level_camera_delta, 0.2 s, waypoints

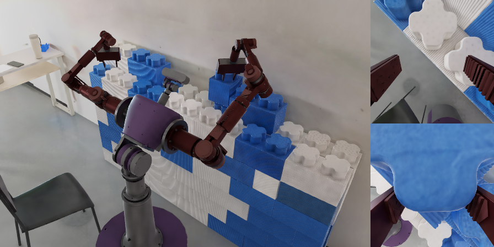R 257 876 1762, -5 88 47, 100 1 9, 55. L -532 973 2159, -4 90 43, 100 1 9, 78. Base. Camera 2030, 0 56 83, 100 0 0

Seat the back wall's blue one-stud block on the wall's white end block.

R486501488500499500460 L500500500500500500501 B500500500
